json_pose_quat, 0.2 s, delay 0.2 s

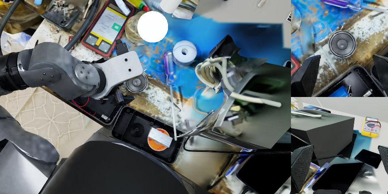R 170 -281 200, 90 35 -26, 37 -93 3, 82. L 209 112 72, 37 -33 -87, -65 -76 1, 68. Camera 102 9 734, 15 8 -99, 48 -88 0
{"right": {"position": [0.170, -0.281, 0.200], "rotation": [0.101, -0.777, -0.158, -0.600], "gripper": 0.082}, "left": {"position": [0.209, 0.112, 0.072], "rotation": [0.094, 0.907, -0.335, 0.238], "gripper": 0.068}}

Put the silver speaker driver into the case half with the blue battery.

{"left": {"position": [0.212, 0.115, 0.073], "rotation": [0.090, 0.908, -0.331, 0.239]}}
